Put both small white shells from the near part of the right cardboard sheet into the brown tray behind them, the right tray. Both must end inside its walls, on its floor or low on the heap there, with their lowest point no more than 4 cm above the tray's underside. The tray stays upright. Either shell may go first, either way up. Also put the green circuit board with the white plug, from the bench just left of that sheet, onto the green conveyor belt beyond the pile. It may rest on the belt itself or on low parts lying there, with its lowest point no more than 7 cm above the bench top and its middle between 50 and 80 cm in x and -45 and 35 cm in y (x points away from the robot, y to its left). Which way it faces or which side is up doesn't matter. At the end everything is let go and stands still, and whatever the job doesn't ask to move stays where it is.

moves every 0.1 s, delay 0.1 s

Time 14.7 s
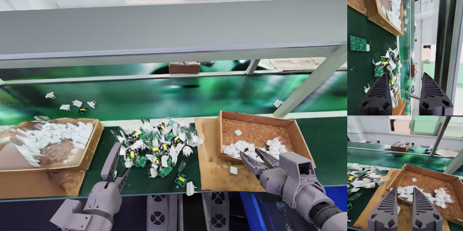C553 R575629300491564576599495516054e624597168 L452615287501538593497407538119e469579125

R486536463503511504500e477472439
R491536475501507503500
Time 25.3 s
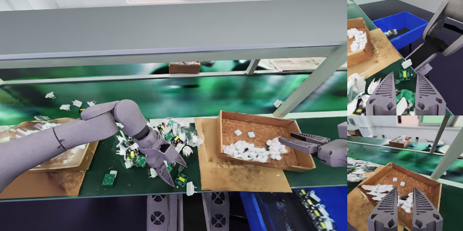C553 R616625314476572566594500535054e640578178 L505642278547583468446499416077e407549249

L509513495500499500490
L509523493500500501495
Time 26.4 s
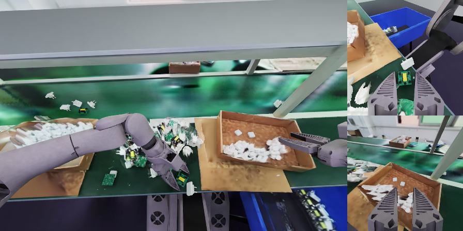C553 R616625314476572566594500535054e640578178 L509654275547583469446498416066e410552252

L501503499500500499460
L500503499500500500460
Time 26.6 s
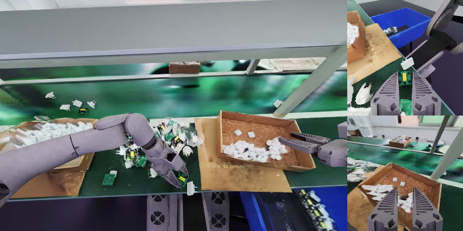C553 R616625314476572566594500535054e640578178 L510654275547583469446499416046e410552252

L499502499500500500460
L499502499500500500460
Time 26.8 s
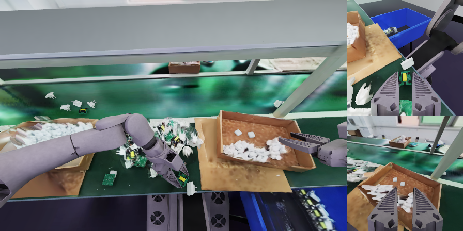C553 R616625314476572566594500535054e640578178 L510654275547583469446499416046e410552252

L499502499
L499502499
hold
L499502499
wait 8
L500496497
L501490494
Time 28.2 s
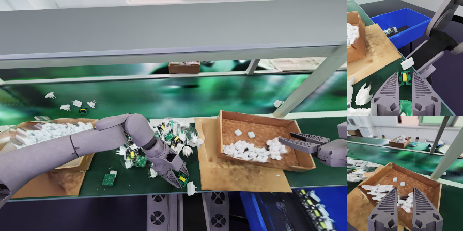C553 R616625314476572566594500535054e640578178 L510654275547582469446499416046e410552252

L502478497
L501468501
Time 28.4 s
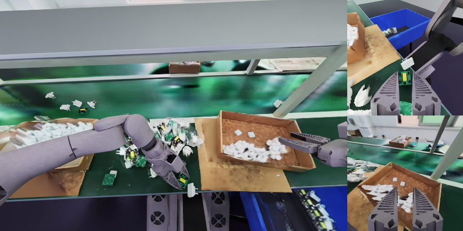C553 R616625314476572566594500535054e640578178 L510652273547582469446499416046e409551251

L499458516
L497453527e504473508
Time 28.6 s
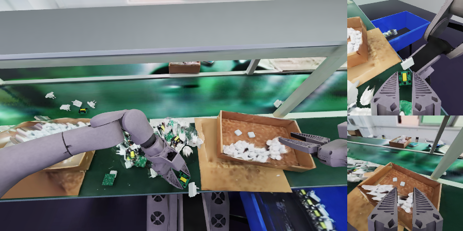C553 R616625314476572566594500535054e640578178 L510645274547582468446499416046e409548251

L497455546501487500490e500472503
L496457560502476500490
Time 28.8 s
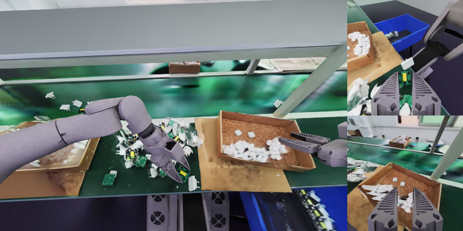C553 R616625314476572566594500535054e640578178 L510638277548582468446498416046e409544252

L493469563502470500490
L493478558501469499490
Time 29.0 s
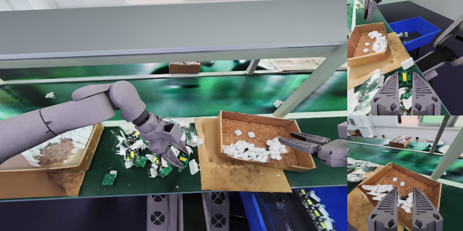C553 R616625314476572566594500535054e640578178 L510628292554582480466499406046e408539251

L493485553501468499490
L493489550501468499490
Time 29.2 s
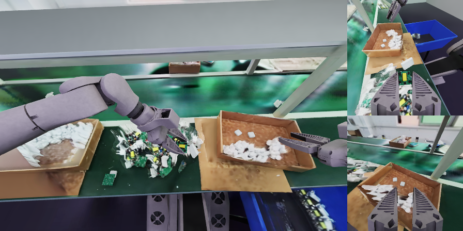C553 R616625314476572566594500535054e640578178 L510624304558581494489500401046e406537249

L493494547500468499490
L493498545500468499490
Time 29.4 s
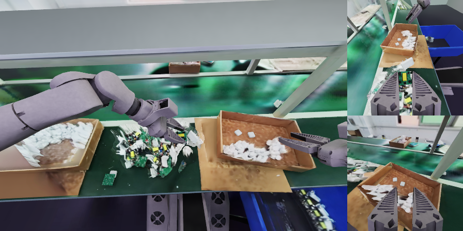C553 R616625314476572566594500535054e640578178 L510622315559580508513501401046e405536247

L493501543500469499490
L494503541500469499490
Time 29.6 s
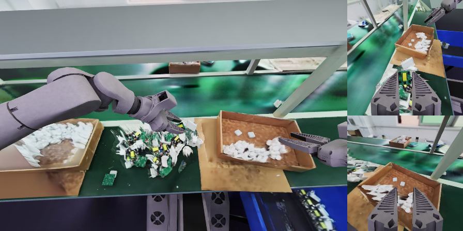C553 R616625314476572566594500535054e640578178 L509621326556579523536501407046e405537247

L495506543500469499490e511525513
L494509544499469500490e517530518
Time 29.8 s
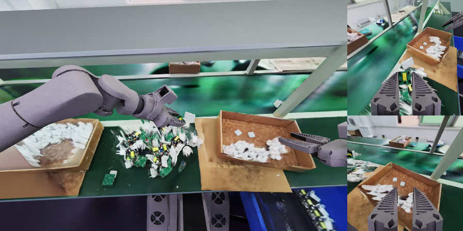C553 R616625314476572566594500535054e640578178 L508620333553579532551501414046e406539248

L496518543498469499490
L497516548499468498490
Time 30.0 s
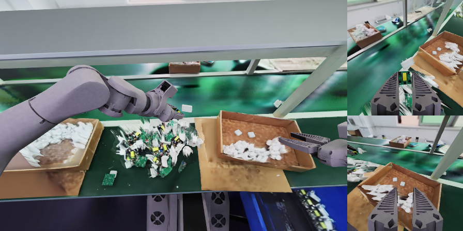C553 R616625314476572566594500535054e640578178 L506622345542578546573501432046e410546252

L498518557500468498490
L500521562501469498490
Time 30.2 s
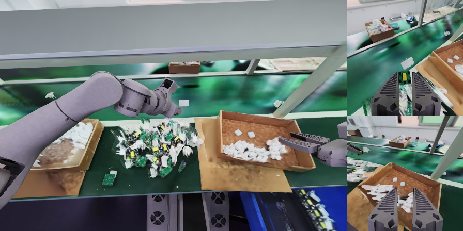C553 R616625314476572566594500535054e640578178 L505625356530578555587501451046e416551257

L503530559500481498490
L504536556500491498490
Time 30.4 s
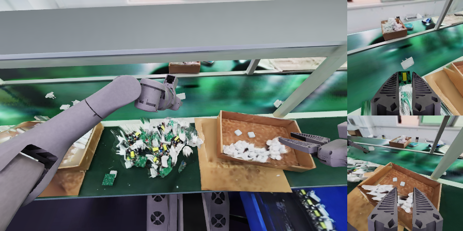C553 R616625314476572566594500535054e640578178 L503628367520578560594501467046e422555262

L500535547500497499490
L502533536
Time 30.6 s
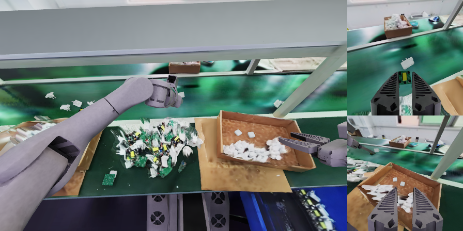C553 R616625314476572566594500535054e640578178 L503639380517578560597499474046e433557268

L502528525e527507509
L503522518e522508505
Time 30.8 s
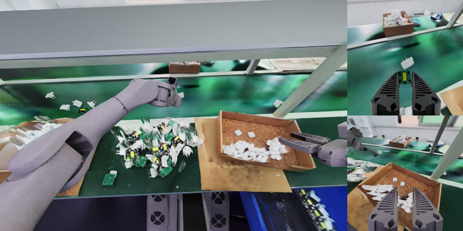C553 R616625314476572566594500535054e640578178 L503646387517578560597499474046e440557271

L504520507
L502513504
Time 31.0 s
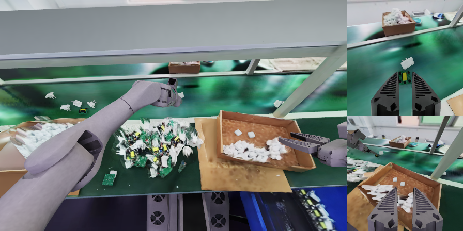C553 R616625314476572566594500535054e640578178 L503650389517578560597499474046e444558272

L502505503
L502501502
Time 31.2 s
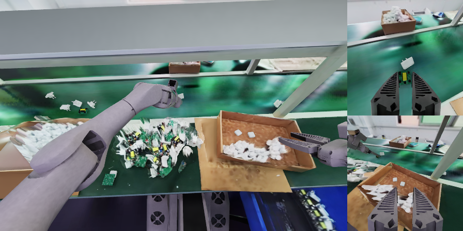C553 R616625314476572566594500535054e640578178 L503653390517578560597499474046e446559272

hold
hold
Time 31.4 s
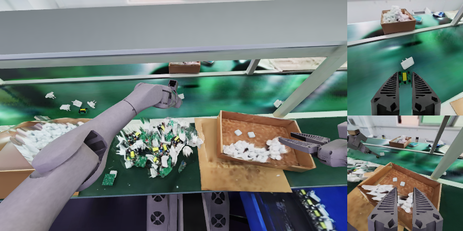C553 R616625314476572566594500535054e640578178 L504653390517578560597499474046e446559272

hold
hold
hold
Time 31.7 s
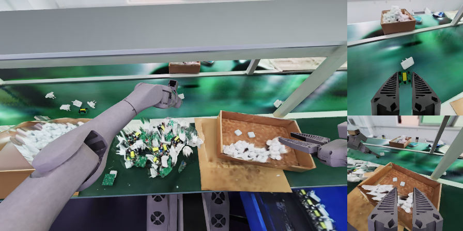C553 R616625314476572566594500535054e640578178 L504653390517578560597499474046e446559272

hold
L500499500501500500533
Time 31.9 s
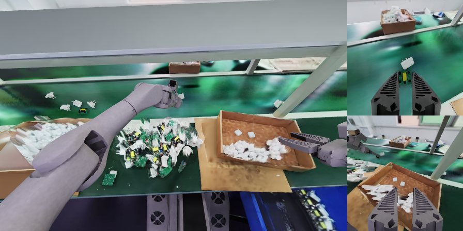C553 R616625314476572566594500535054e640578178 L504653390517578560597499474046e446559272

L500498500501500500533
L498493497500499500529
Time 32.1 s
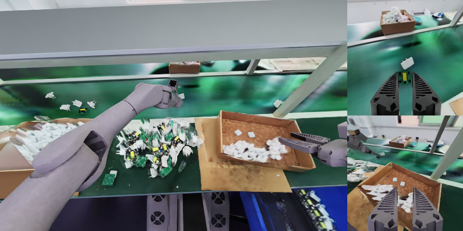C553 R616625314476572566594500535054e640578178 L504653390518577561596499474048e446559272

L497488494500499500505
L497479487
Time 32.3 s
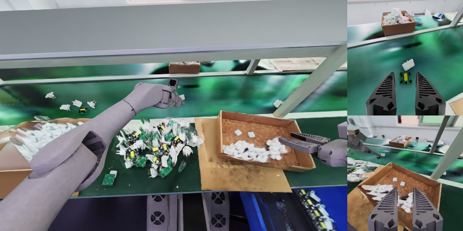C553 R616625314476572566594500535054e640578178 L504650390517577561597499474076e444559271

L495471482
L493465476
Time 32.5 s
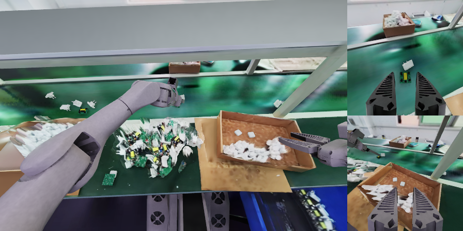C553 R616625314476572566594500535054e640578178 L503645388517577561597499475077e440559270

L492463471
L492472475
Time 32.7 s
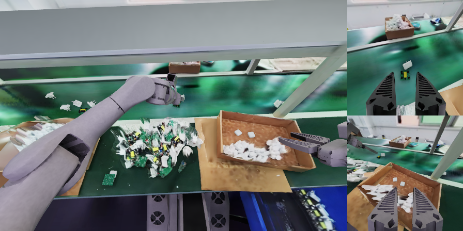C553 R616625314476572566594500535054e640578178 L503639384517577561597498475077e435558269

L493481480
L496491488
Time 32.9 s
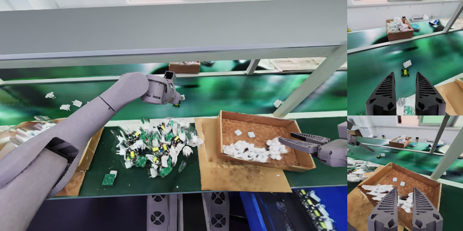C553 R616625314476572566594500535054e640578178 L501632379517577561597499475077e430558266

L498498495
L499501497
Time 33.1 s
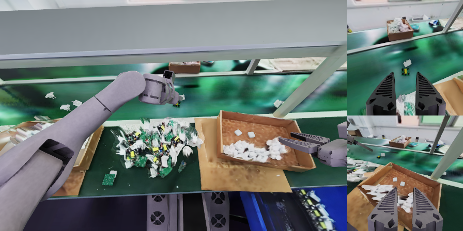C553 R616625314476572566594500535054e640578178 L500630377517577561597499475077e428558265

L500501497
L501500497
